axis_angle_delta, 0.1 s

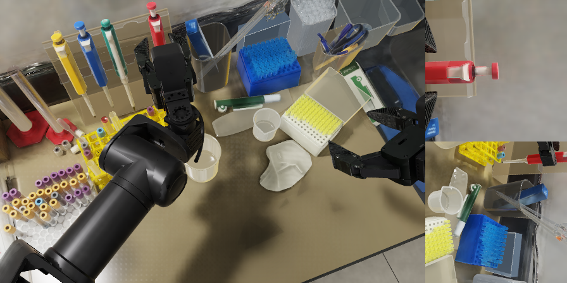R 377 -330 209, 78 23 -57, 28 -96 -1, 95. L 686 -80 205, 98 -10 -19, -10 -100 -1, 44. Camera 150 2 832, 40 -15 -90, -35 -94 0

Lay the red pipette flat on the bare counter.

left position: 0.4 0.0 0.1; rotation: -0.85 -0.51 0.16 0.1; gripper: 1.2
